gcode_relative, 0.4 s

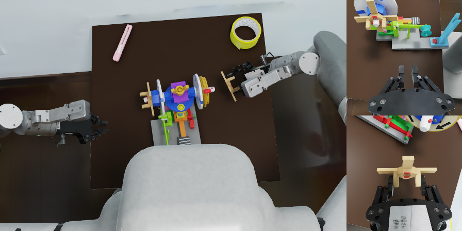R 449 -173 121, 3 68 -73, 79 43 43, 43. L 308 201 192, 9 -78 -62, -99 -12 0, 13. Camera 10 23 1291, 28 -1 -96, -3 -100 0

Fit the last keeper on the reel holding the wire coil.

T1 G91 G1 X-12.6 Y12.1 Z14.5 A4.0 B14.2 C-6.8 S29.7
